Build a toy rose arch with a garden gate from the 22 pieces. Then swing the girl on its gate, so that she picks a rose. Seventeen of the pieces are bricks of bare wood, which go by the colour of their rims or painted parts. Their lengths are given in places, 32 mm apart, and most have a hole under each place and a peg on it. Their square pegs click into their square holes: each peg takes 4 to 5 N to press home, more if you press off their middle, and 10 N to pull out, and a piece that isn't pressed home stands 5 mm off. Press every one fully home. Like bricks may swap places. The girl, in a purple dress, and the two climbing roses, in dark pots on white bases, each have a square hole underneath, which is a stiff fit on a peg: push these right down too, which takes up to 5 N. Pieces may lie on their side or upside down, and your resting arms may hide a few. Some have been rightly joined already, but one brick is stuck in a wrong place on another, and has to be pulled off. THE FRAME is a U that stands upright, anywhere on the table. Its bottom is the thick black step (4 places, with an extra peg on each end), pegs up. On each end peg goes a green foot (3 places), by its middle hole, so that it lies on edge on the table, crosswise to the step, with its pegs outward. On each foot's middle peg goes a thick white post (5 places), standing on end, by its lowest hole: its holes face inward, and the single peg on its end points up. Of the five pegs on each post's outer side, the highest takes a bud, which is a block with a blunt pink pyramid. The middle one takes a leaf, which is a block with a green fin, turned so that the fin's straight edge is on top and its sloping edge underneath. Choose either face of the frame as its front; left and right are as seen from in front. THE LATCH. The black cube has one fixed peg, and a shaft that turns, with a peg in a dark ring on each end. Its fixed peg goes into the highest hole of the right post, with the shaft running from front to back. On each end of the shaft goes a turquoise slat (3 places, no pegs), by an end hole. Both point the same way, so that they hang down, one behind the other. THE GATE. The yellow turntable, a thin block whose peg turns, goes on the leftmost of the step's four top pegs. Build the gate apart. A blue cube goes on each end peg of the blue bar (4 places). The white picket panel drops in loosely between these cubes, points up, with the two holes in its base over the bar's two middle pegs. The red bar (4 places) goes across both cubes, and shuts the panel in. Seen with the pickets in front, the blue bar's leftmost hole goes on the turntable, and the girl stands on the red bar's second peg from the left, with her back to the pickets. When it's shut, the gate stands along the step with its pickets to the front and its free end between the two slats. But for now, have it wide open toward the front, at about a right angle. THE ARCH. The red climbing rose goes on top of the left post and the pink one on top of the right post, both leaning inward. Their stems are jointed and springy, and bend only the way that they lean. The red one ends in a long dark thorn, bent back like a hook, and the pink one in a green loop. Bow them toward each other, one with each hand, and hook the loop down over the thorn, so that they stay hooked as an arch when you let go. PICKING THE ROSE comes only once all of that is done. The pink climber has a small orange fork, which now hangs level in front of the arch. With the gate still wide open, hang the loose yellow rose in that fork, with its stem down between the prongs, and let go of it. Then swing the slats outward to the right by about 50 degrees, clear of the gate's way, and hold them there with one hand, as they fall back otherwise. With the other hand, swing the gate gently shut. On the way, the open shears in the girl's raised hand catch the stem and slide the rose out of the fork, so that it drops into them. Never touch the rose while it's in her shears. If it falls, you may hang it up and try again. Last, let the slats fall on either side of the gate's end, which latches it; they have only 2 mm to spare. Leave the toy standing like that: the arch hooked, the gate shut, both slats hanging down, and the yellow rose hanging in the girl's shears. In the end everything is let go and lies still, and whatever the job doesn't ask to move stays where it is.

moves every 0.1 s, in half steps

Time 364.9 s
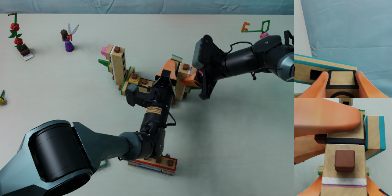C561 R529648352433572518525499597032 L518643358526499596498400499031

R471486495500496508490 L569496454501524504490
R470486493498496509490 L569496454501524504490
R471486495498496509490 L567496455501524504490
R471486495500496508490 L567496455499524504490
R471486495501496508490 L567496455499524504490
R471486495498496509490 L567498455501524504490
R470486493496496509490 L567498455505524503490
R470486493498496509490 L567496455503524504490
R471486495500496508490 L567496455501524504490
R477490496499496506490 L554498463501520504490
R483492497499498504490 L541498472500514502490
R487494498 L532498478500512502490
R490496500 L527500483500510502490
R494496499498500502490 L522500486500508500490
R494496499 L522500486500508502490
R494496499 L516500489500506500490
R498498500 L513500491500504500490
R500498500 L507500495498502500490
R500500502500500500490 L504500497
R500500500 L498500500498500500490
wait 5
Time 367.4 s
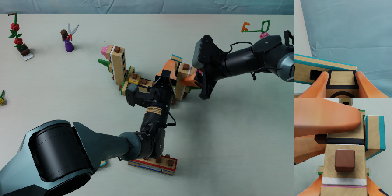C561 R529648352433572518525499597032 L518643358526499596498400499031

L500500500500500500523
L500500500500500500523
L500500500500500500519
hold
